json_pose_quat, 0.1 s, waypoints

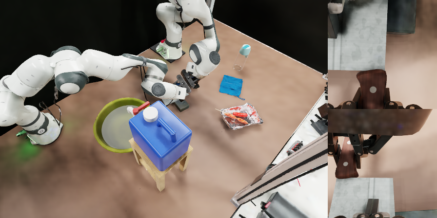R 357 244 59, -11 66 -74, 93 -19 -31, 1. L 325 339 54, -42 1 -91, -90 15 42, 28. Camera 842 -366 1004, -41 39 -82, 68 73 0
{"right": {"position": [0.357, 0.244, 0.059], "rotation": [0.321, -0.755, -0.549, -0.160], "gripper": 0.001}, "left": {"position": [0.325, 0.339, 0.054], "rotation": [0.160, 0.635, -0.742, -0.145], "gripper": 0.028}}

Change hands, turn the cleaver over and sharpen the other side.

{"right": {"position": [0.387, 0.243, 0.053], "rotation": [0.321, -0.749, -0.558, -0.158], "gripper": 0.000}, "left": {"position": [0.358, 0.338, 0.052], "rotation": [0.165, 0.637, -0.737, -0.152], "gripper": 0.000}}
